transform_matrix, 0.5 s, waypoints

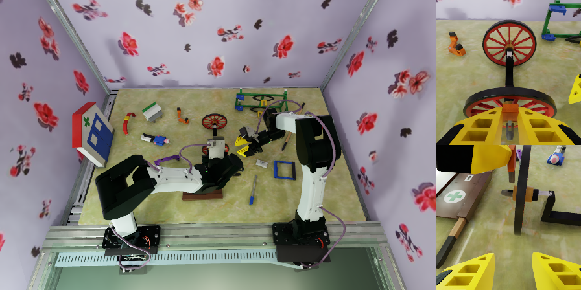R 337 -99 60, -18 88 -43, 98 20 0, 33. L 306 -1 111, 91 2 -41, 2 -100 -1, 13. Camera -106 -5 847, 50 -1 -86, -1 -100 0
right matrix: -0.088 0.979 -0.183 0.337 0.420 0.203 0.884 -0.099 0.903 0.001 -0.429 0.060; gripper: 0.033
left matrix: 0.405 0.018 0.914 0.306 -0.004 -1.000 0.022 -0.001 0.914 -0.012 -0.405 0.111; gripper: 0.013

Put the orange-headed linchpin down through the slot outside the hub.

right matrix: -0.087 0.979 -0.183 0.337 0.419 0.203 0.885 -0.099 0.904 0.000 -0.428 0.060; gripper: 0.034
left matrix: 0.406 0.021 0.914 0.304 -0.008 -1.000 0.026 -0.001 0.914 -0.018 -0.406 0.104; gripper: 0.000
